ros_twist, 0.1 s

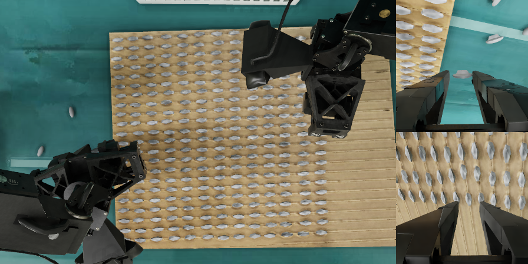R 75 -143 66, -24 1 -97, 97 -8 -24, 14. L -5 186 51, 38 12 -92, -28 96 1, 17. Camera -5 10 686, 5 3 -100, 1 -100 -3

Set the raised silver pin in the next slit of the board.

right_twist: {linear: {x: -0.032, y: 0.062, z: 0.024}, angular: {x: 0.07, y: 0.23, z: -0.18}}
right_gripper: {position: 0.015}
left_twist: {linear: {x: -0.026, y: -0.066, z: 0.016}, angular: {x: 0.00, y: -0.03, z: -0.26}}
left_gripper: {position: 0.013}
